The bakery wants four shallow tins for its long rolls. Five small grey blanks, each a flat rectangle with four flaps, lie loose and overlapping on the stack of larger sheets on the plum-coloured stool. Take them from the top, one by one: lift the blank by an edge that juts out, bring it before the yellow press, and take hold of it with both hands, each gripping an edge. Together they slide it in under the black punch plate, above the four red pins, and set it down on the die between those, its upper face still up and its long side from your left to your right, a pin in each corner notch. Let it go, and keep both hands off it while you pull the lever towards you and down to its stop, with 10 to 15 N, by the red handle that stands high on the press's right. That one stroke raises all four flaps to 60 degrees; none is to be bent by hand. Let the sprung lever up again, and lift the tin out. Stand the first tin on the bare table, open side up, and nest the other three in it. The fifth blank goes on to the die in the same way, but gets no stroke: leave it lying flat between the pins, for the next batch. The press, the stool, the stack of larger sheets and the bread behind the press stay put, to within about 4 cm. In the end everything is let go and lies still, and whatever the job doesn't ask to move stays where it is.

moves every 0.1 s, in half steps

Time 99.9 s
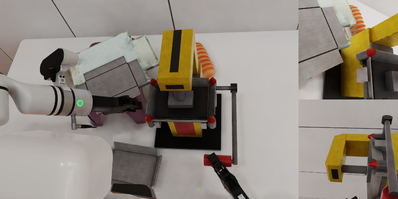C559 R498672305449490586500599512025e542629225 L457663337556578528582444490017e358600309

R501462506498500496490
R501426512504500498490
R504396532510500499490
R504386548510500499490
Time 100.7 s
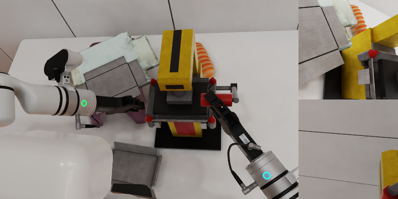C559 R500636328449484585501598519025e559611224 L459666338556578528583444491017e360602309

R510442602 L525530509
R509460594502500500490 L527528511
R506476568 L521522508
R505486544e509500539 L517516504
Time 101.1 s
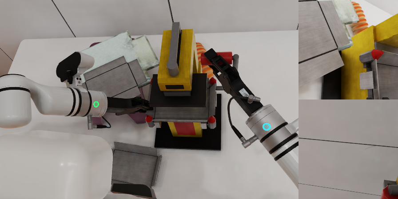C559 R502629343449484584502598520025e563611234 L462671340556578528583444491017e363606310

R502494520502500500517e507496521 L508508503500500500483
R500496504502500500517 L504502502500500500483
R500498498500500500515 L502500502500500500492
hold
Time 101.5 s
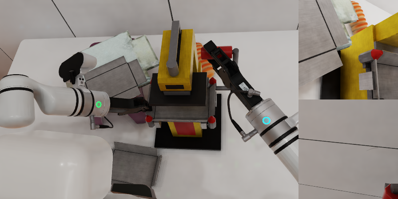C559 R502627346449483584502598521040e564610237 L463672340556578528582444490002e364606311

hold
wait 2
R507504489 L500490500500500504499
R513506476 L500482500501500506499
R524514447500500500493 L500470500497500508499
